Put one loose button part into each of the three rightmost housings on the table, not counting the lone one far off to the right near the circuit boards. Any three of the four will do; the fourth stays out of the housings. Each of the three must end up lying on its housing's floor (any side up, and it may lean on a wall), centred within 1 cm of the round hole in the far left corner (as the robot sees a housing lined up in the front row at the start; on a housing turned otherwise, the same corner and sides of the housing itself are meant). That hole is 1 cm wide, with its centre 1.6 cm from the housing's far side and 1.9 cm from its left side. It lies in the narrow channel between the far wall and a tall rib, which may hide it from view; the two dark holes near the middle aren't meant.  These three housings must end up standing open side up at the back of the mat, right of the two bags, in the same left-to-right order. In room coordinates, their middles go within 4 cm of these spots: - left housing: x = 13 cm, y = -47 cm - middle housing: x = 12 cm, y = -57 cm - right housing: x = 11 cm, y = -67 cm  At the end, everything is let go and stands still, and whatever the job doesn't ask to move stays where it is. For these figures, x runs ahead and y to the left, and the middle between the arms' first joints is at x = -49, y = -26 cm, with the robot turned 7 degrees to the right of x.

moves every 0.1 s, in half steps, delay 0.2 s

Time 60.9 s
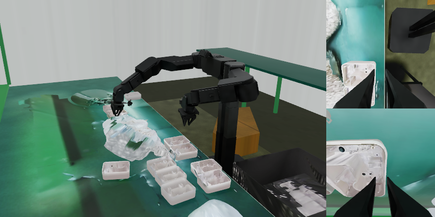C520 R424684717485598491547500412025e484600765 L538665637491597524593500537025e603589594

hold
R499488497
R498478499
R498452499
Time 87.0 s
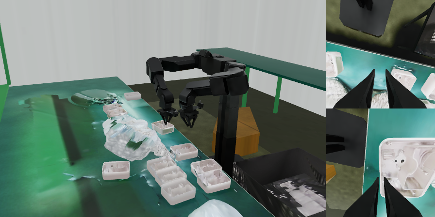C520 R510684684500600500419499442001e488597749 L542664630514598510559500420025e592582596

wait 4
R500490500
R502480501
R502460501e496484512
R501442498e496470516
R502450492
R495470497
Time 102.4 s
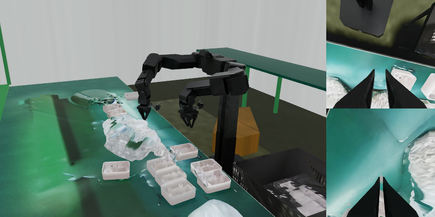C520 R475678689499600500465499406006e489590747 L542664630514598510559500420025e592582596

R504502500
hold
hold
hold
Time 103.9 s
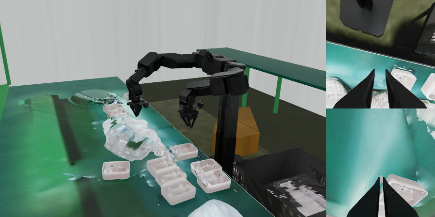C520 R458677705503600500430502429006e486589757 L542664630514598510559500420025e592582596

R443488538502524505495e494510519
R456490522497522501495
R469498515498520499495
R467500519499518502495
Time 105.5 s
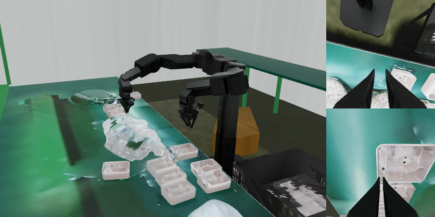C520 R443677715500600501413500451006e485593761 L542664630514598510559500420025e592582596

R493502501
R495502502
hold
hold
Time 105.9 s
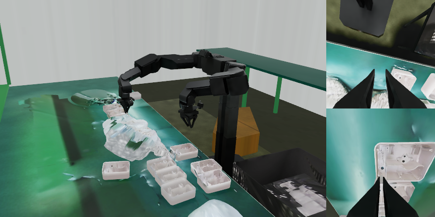C520 R442677716499600500412500452006e485593761 L542664630514598510559500420025e592582596

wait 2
R498504499
R499506497
R499512497
R501514498
R503510495
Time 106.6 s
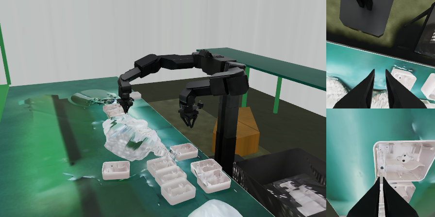C520 R442678716499600500412499453006e485594761 L542664630514598510559500420025e592582596

R504508493
R504512493
R504512493
R505510496
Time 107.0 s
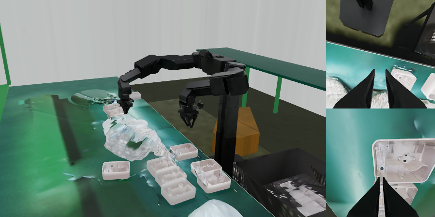C520 R441680716499600500412499453006e485595761 L542664630514598510559500420025e592582596

R504506497
R504504497
R504504497
R504504497
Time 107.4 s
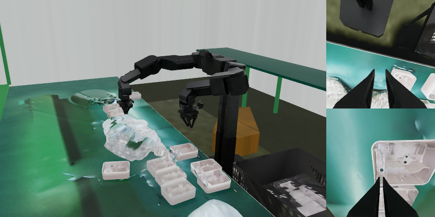C520 R442681716499600500412499453006e485596760 L542664630514598510559500420025e592582596

R504504497
R504504497
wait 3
R501500498501500498514
R501500498501500498505
hold
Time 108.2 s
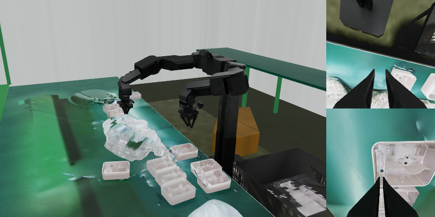C520 R442681716500600500412500453008e485596760 L542664630514598510559500420025e592582596

hold
hold
hold
hold
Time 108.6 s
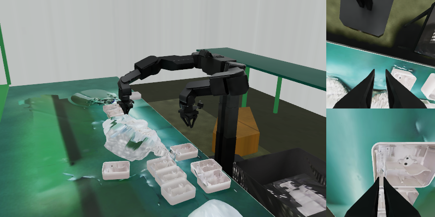C520 R442681715500600500412500453009e485596759 L542664630514598510559500420025e592582596

hold
R496492500
R494486499
R493472496
R496458495
R495466497
R492474498
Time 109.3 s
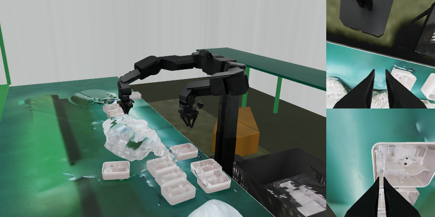C520 R443679715502600501412502453009e486596759 L542664630514598510559500420025e592582596

R497488501
R501494503
R499494502
R499492502
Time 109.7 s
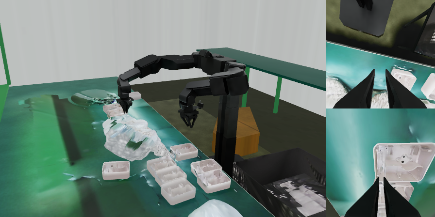C520 R442677715501600500412501453010e486594759 L542664630514598510559500420025e592582596

R499494502
R499494502
R499496502
hold
hold
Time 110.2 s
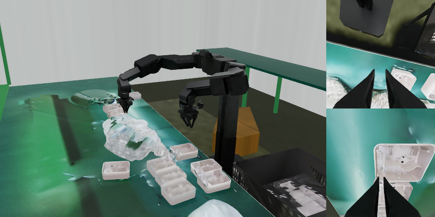C520 R442676715500600500412500453010e485593761 L542664630514598510559500420025e592582596

hold
R513480509497508501509
R525460516494516499509
R538454534493514496514
R549462531493516496510
R567478527492512493514
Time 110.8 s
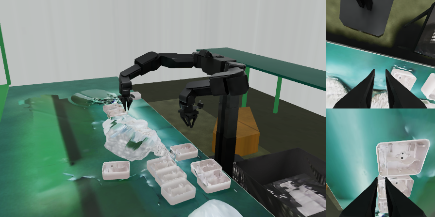C520 R444669718499600496407498465022e485589771 L542664630514598510559500420025e592582596

R571486529492510493510e505492591
R571490534492512493513e509500593
R570488526488514493509
R551494511494504494505
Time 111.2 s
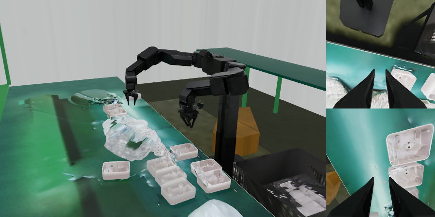C520 R453665726500600491402498478039e486584788 L542664630514598510559500420025e592582596

R544488508495502497509
R537484507494508499509
R542486516492508498505
R524492511494504499500
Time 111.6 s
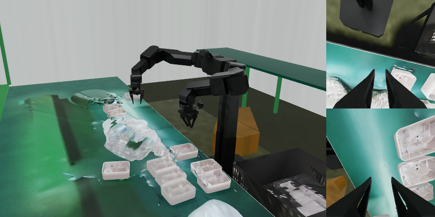C520 R462664730501599488401499485051e488584799 L542664630514598510559500420025e592582596

R524490502495500497509
R520488497496504500509
R521488500496504500505
R516490504496504500500e508508527
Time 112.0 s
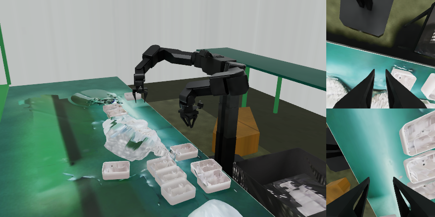C520 R466664733501599486401500490059e489584806 L542664630514598510559500420025e592582596

R515490501496504500500e507510524
R516492500494502499500
R520504504497502496500
R516504504
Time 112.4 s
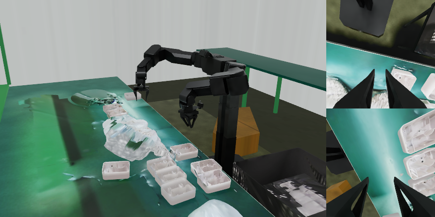C520 R468661735499599484400498493059e491583810 L542664630514598510559500420025e592582596

R512502499
R509502496
R507502495
R507502495
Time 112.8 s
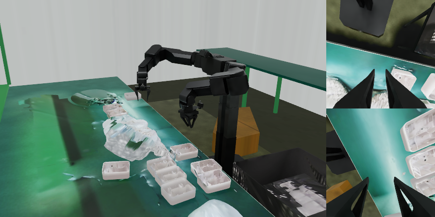C520 R469661736500599484400499494059e492584812 L542664630514598510559500420025e592582596

R505502496
R505502496
R504502497
hold
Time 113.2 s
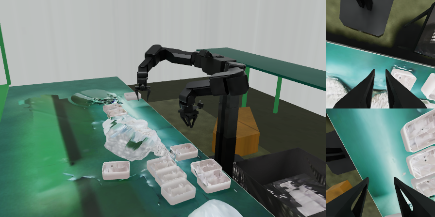C520 R470661736500599483400499494059e492584812 L542664630514598510559500420025e592582596

hold
hold
hold
hold
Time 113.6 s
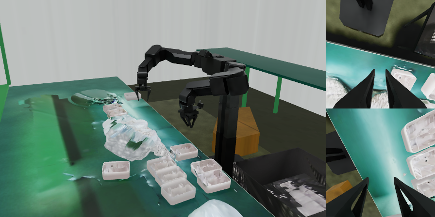C520 R470661735500599483400499494059e491584812 L542664630514598510559500420025e592582596

hold
hold
hold
hold
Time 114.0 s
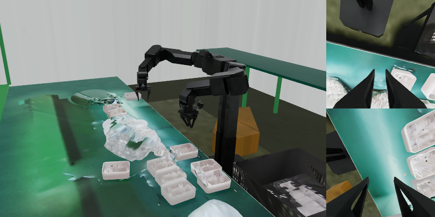C520 R470661735501599483400499494059e491584812 L542664630514598510559500420025e592582596

hold
hold
hold
hold
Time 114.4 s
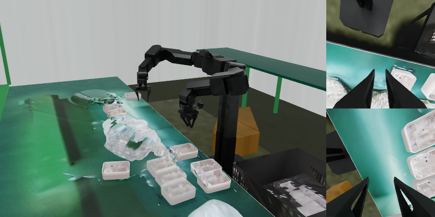C520 R470661735501599483400500494059e491584812 L542664630514598510559500420025e592582596

done
